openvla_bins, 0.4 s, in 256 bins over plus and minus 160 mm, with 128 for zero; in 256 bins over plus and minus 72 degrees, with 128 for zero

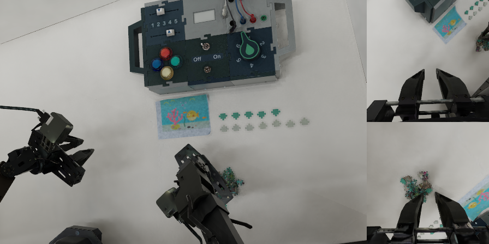R 68 128 837, 24 13 96, -63 -74 26, 27. L -235 62 824, 49 -17 85, 73 61 -30, 30. Camera 859, -29 -7 -95

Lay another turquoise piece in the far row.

128 128 128 128 128 128 98 128 128 128 128 128 128 112
